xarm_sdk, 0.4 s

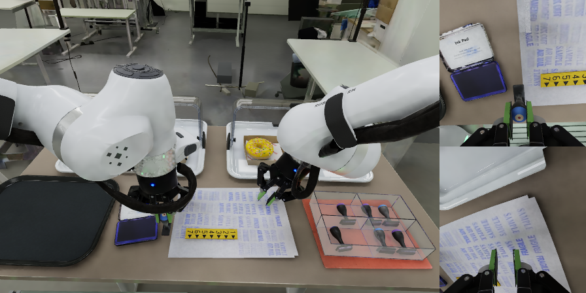R 377 -134 40, 1 37 -93, -38 -86 -35, 24. L 278 116 86, 0 0 -100, 0 -100 0, 22. Camera -65 3 573, 78 -1 -63, 1 -100 3
right.set_servo_cartesian([376.7, -134.0, 39.8, -159.5, 8.0, -21.3])
right.set_gripper_position(235)
left.set_servo_cartesian([278.3, 116.4, 86.0, -179.9, -0.2, 0.2])
left.set_gripper_position(218)

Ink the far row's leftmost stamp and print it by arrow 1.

right.set_servo_cartesian([376.7, -133.9, 39.9, -159.5, 8.0, -21.3])
left.set_servo_cartesian([270.0, 64.1, 85.7, -179.9, -0.2, 0.3])
left.set_gripper_position(2)
